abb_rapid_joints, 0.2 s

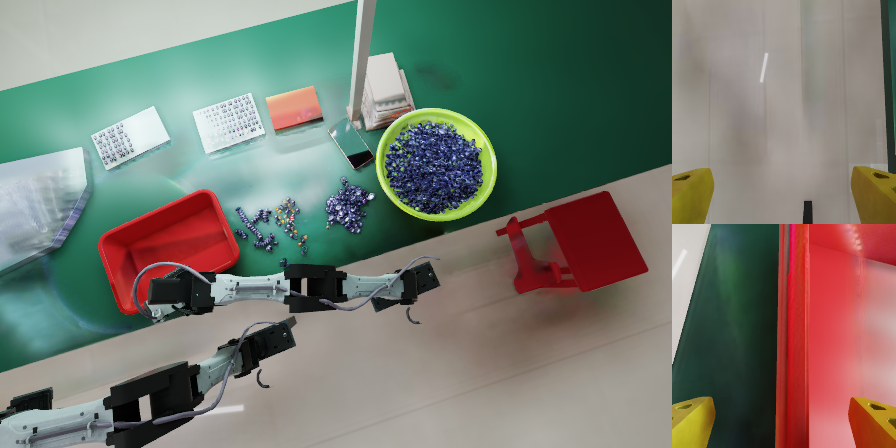R joints 70 143 125 -35 1 -33, 220 357 71, 22 56 -80, 94 10 33, 68. L joints 81 97 93 -57 -8 0, 38 648 221, -7 51 -86, 99 -7 -13, 69. Camera 65 -40 956, 19 -8 -98, -37 -93 0
T_ROB_R: MoveAbsJ [69.5,143.0,125.1,-35.3,1.0,-32.6], vmax, fine, tool0;
T_ROB_R: g_MoveTo 67.5;
T_ROB_L: MoveAbsJ [81.4,97.0,93.3,-56.7,-8.1,0.0], vmax, fine, tool0;
T_ROB_L: g_MoveTo 68.7;

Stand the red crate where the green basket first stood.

T_ROB_R: MoveAbsJ [70.9,140.3,133.5,-45.4,2.8,-31.5], vmax, fine, tool0;
T_ROB_R: g_MoveTo 68.3;
T_ROB_L: g_MoveTo 67.7;
